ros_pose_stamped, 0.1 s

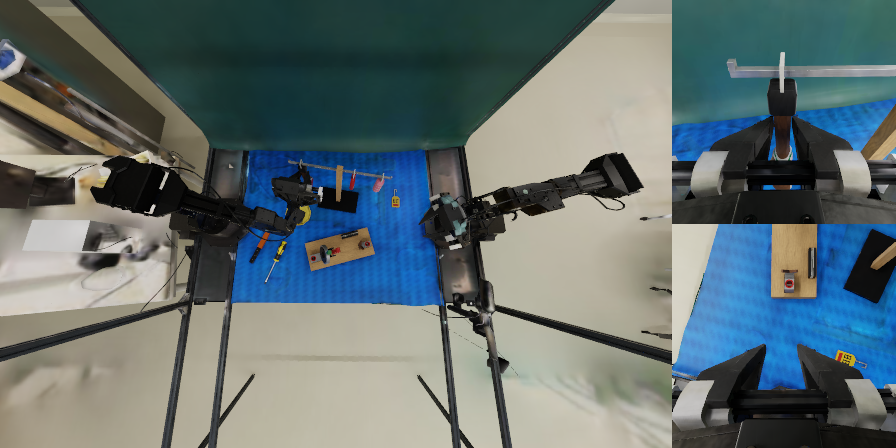R -57 -264 237, -16 50 -85, 96 29 -1, 33. L 132 114 219, 95 -15 -26, -16 -99 0, 15. Camera -158 7 802, 20 0 -98, 1 -100 0
right_pose: {position: {x: -0.0570, y: -0.2636, z: 0.2370}, orientation: {x: -0.576, y: -0.770, z: -0.160, w: 0.223}}
right_gripper: {position: 0.0328}
left_pose: {position: {x: 0.1320, y: 0.1144, z: 0.2189}, orientation: {x: 0.790, y: -0.065, z: 0.607, w: 0.048}}
left_gripper: {position: 0.0150}

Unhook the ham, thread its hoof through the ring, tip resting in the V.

right_pose: {position: {x: -0.0569, y: -0.2636, z: 0.2369}, orientation: {x: -0.576, y: -0.770, z: -0.160, w: 0.223}}
right_gripper: {position: 0.0337}
left_pose: {position: {x: 0.1328, y: 0.1254, z: 0.2232}, orientation: {x: 0.788, y: -0.066, z: 0.609, w: 0.056}}
left_gripper: {position: 0.0000}
